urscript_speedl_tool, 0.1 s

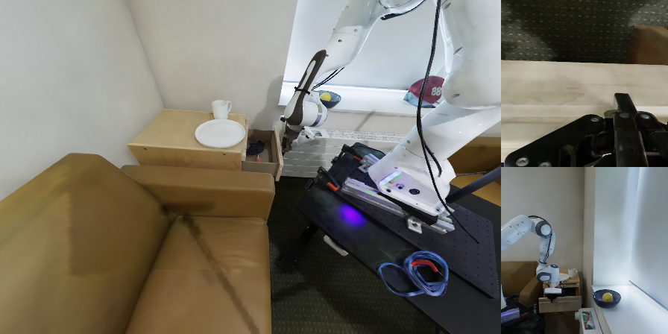R 217 563 666, -17 98 -10, 0 -11 -99, 0. Camera 674, 4 72 70, 100 -6 0

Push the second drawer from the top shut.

speedl(in_tool([-0.145, -0.003, 0.038, -0.16, -0.24, -0.03]), a=5)
rq_move(255)
